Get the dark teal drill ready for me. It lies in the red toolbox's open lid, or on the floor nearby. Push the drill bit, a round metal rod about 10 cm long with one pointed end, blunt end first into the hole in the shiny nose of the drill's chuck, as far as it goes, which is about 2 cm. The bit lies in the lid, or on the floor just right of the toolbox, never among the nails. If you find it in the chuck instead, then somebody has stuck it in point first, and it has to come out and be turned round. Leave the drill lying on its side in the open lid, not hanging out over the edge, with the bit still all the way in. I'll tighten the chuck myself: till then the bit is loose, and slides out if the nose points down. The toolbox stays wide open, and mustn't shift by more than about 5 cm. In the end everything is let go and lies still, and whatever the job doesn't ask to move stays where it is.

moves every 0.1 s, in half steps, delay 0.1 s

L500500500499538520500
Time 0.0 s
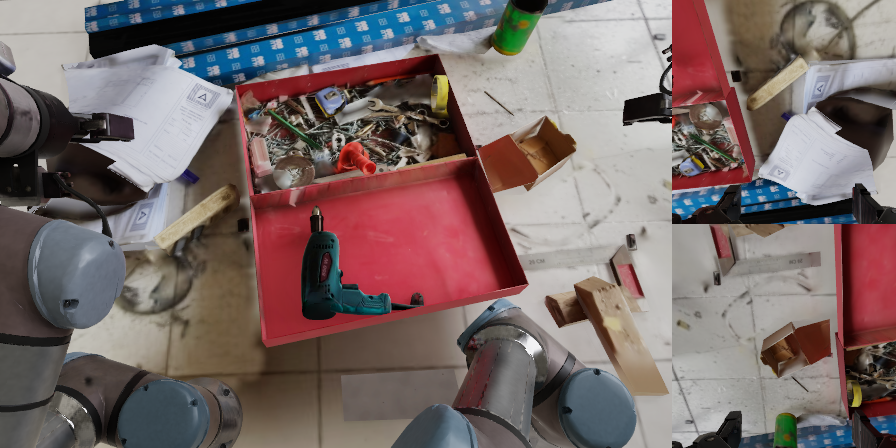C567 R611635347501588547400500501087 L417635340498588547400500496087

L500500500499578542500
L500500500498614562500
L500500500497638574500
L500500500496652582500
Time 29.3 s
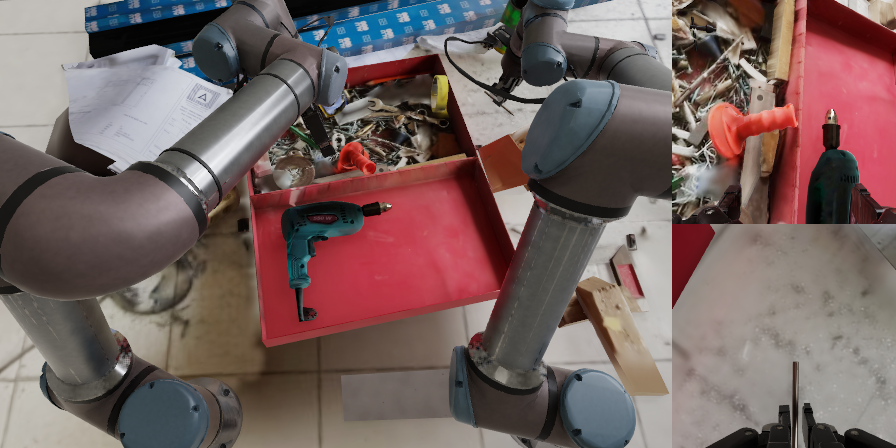C567 R600734429500600500576500566013 L495697372535584459523450416087

R500508498
R500508498
R500508498
R500506498
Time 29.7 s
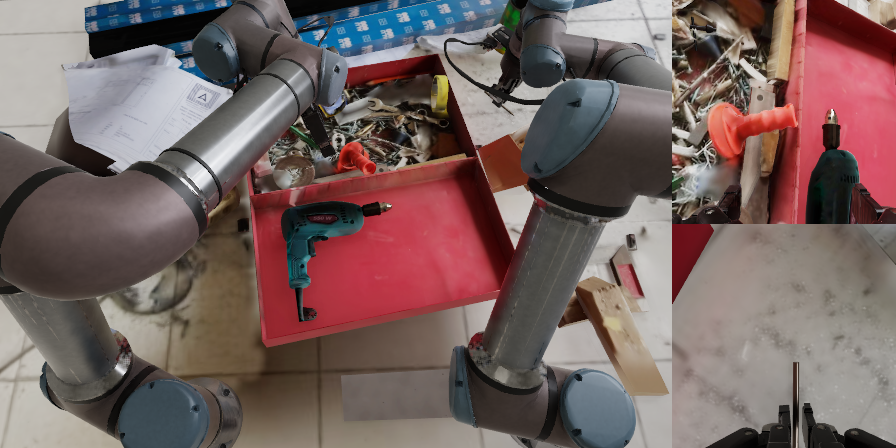C567 R600735429500600500576500566013 L495697372535584459523450416087

R500504498
hold
hold
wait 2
R502500500500500500487
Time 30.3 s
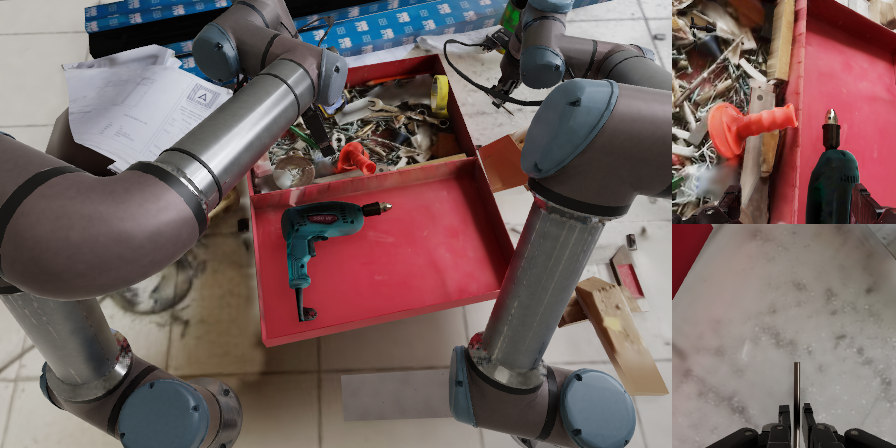C567 R600736429500600500576500566013 L495697372535584459523450416087

R502500500500500500487
R502500500500500500487
hold
R500500500500500500495
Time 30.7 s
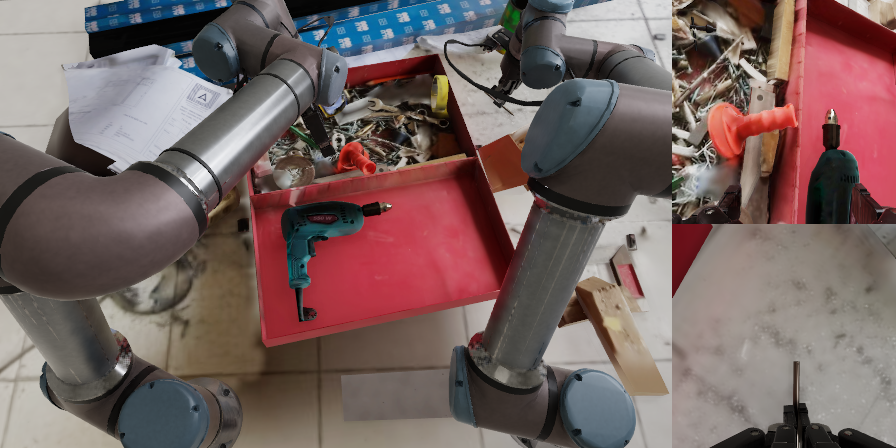C567 R600736428500600500576500566005 L495697372535584459523450416087

R498500500500500500495
R498500500500500500495
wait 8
R502474504
R503410512
R505324514
R503242514
R503276508
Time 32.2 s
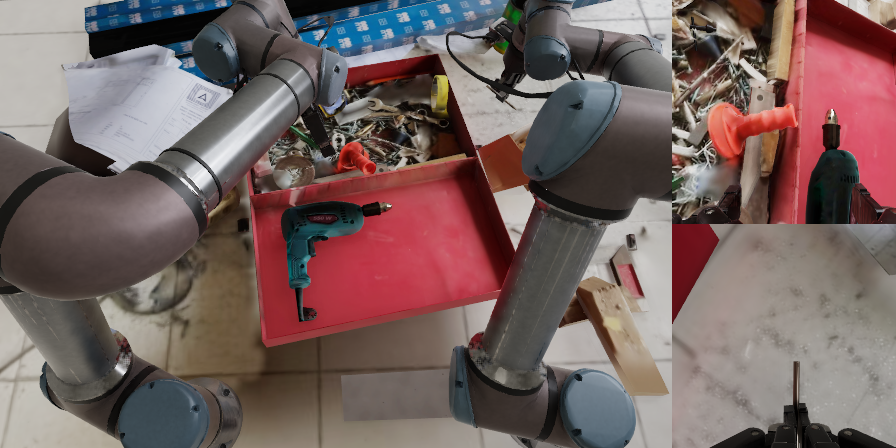C567 R600727429500600499576500566005 L495697372535584459523450416087

R500264496
R499304488
R499354488
R499402492
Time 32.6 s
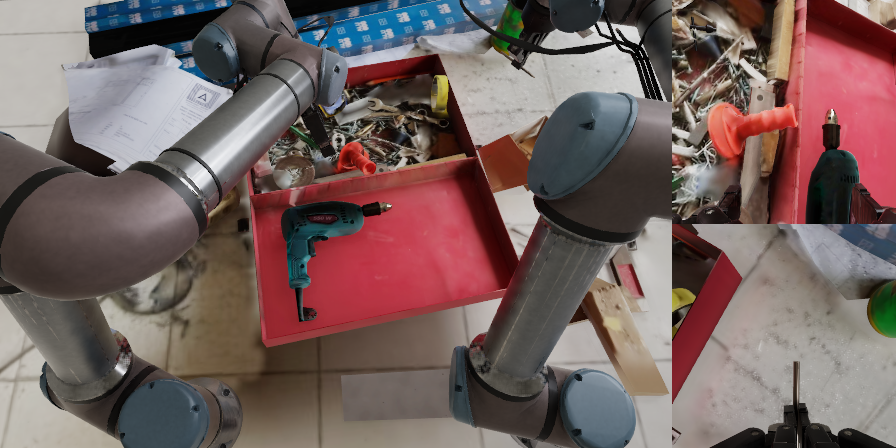C567 R600700429500600500576500566005 L495697372535584459523450416087

R500444496
R500470498
R500482500
R502488500
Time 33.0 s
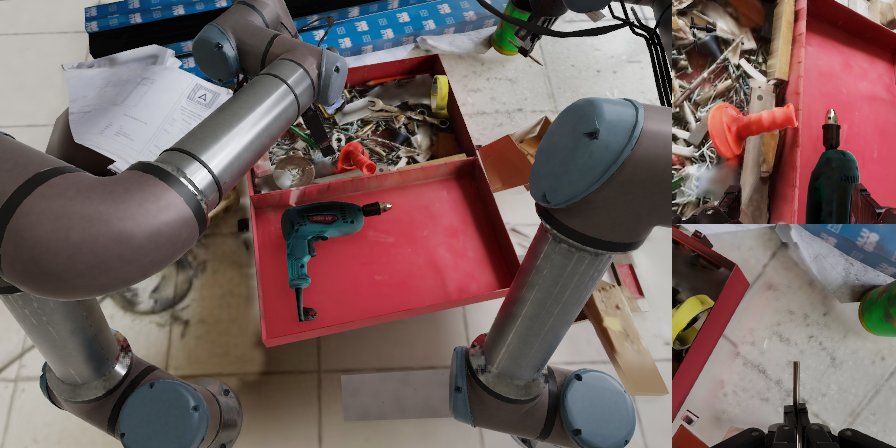C567 R600692429500600500576500566005 L495697372535584459523450416087

R502492502
R502492502
R502494502
R502494502
R502494502
R502494502
R502494502
R502494500
R500496500
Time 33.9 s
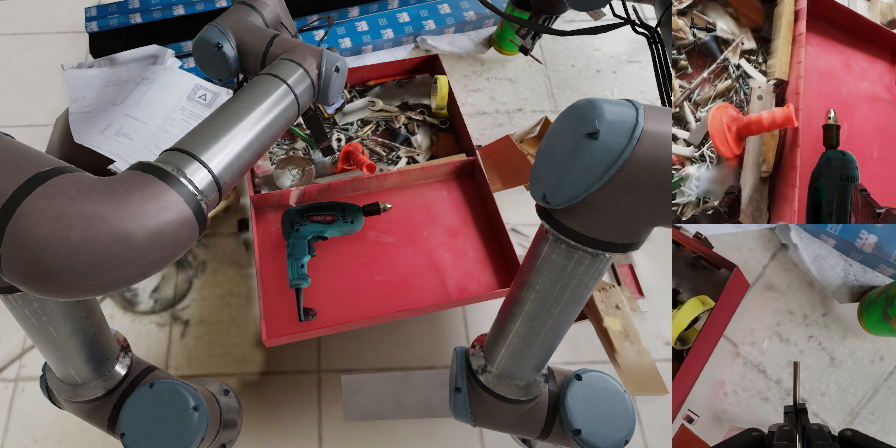C567 R600691429500600500576500566005 L495697372535584459523450416087

hold
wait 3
R487500491500496498495
R446504466498482496495
R389510426497462490495
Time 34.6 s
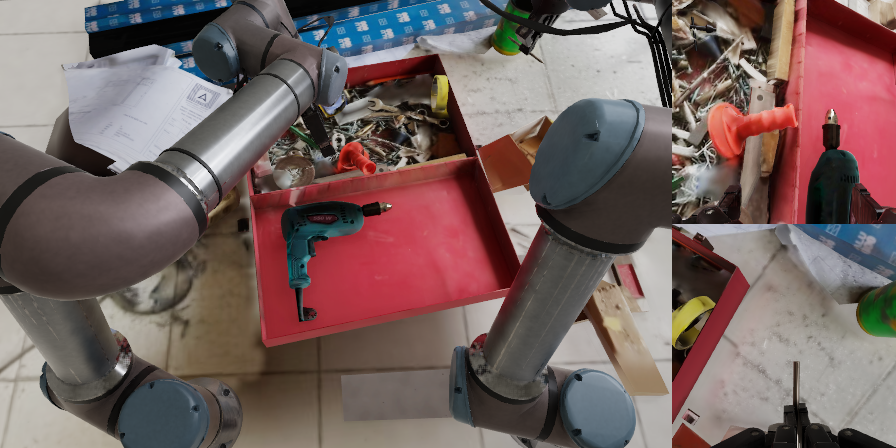C567 R600691428500600500575500566005 L495697372535584459523450416087

R330520376493440483495
R281528323491418477495
R320524346491432481495
R309530307491420477495
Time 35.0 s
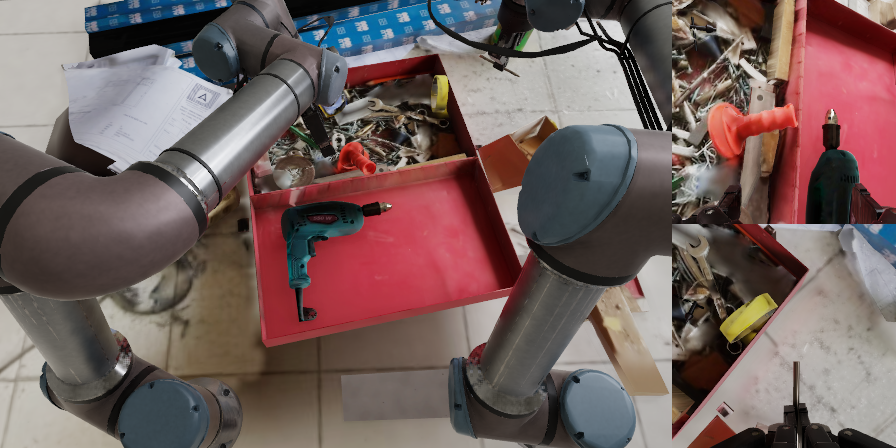C567 R582692416506600499559497580005 L495697372535584459523450416087

R366524353493440483495
R354532312491428477495
R355540276492416475495
R384534312493430480495
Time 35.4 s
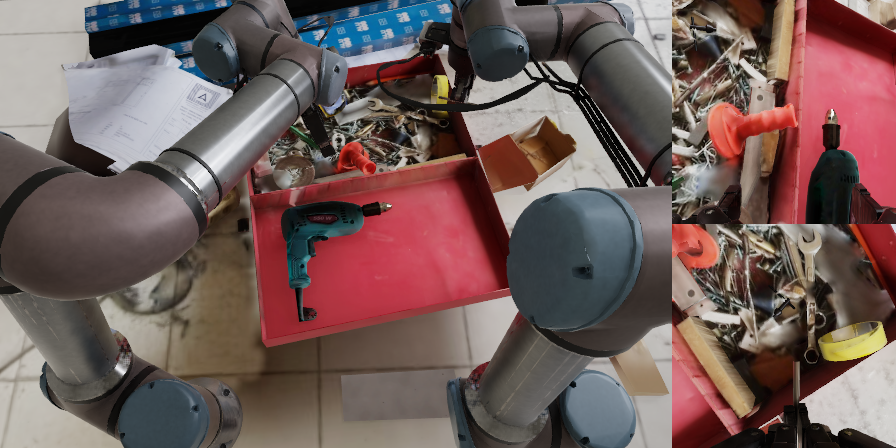C567 R562695396515599499533496594005 L495697372535584459523450416087

R392538288493424478495
R412540290493426478495
R427540297493428478495
R447534332495442482495
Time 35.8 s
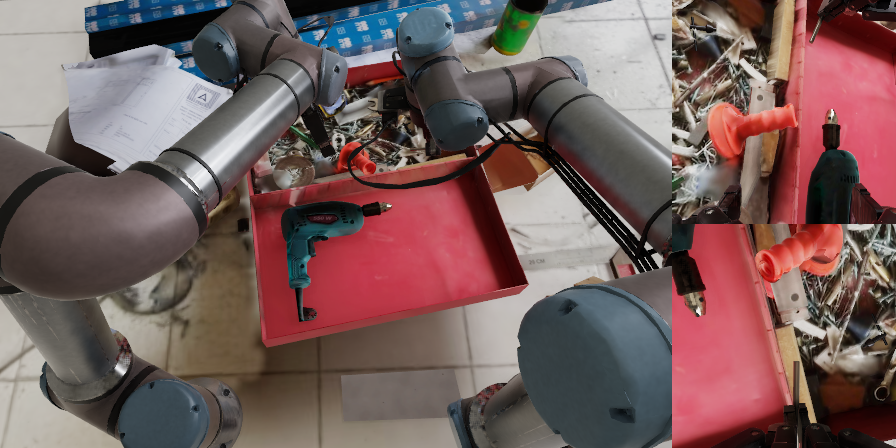C567 R548699371524597502502497600005 L495697372535584459523450416087

R468526384497460486495
R483516431497476492495
R492510463498486496495
R497506482498494498495
